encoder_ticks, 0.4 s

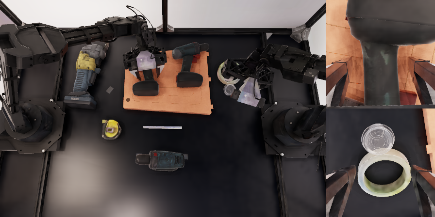R joints -37 -17 46 -1 54 -110, 151 -257 105, 7 8 -99, 26 96 10, 60. L joints 35 33 -6 -23 75 122, 192 56 49, -42 -7 -91, -21 98 2, 60. Camera -147 -15 819, 27 2 -96, 2 -100 -1
1631,1857,2576,2037,2666,793,60,2448,2427,1978,1785,2905,3434,60

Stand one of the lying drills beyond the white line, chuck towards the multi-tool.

1631,1857,2576,2037,2666,793,60,2468,2442,1961,1739,2943,3456,60
